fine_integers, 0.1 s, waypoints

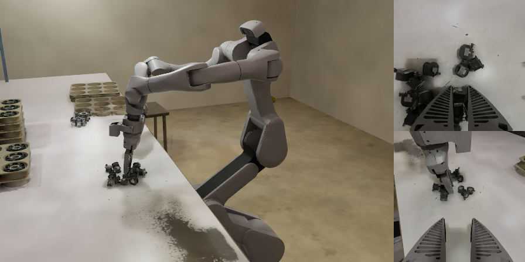R 357 -208 114, 33 54 -78, 86 -52 0, 59. L 422 -33 23, 14 -8 -99, -44 -90 1, 31. Base. Camera 748 1665 820, -34 -88 -34, -93 36 0
35674,-20817,11396,-23394,-13226,-8335,5932,42217,-3257,2263,30019,-6982,2430,3124,0,0,0

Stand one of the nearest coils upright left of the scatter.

35684,-20823,11395,-23381,-13137,-8343,6086,42005,-3040,3196,30006,-7027,2344,1779,-42,-35,-3
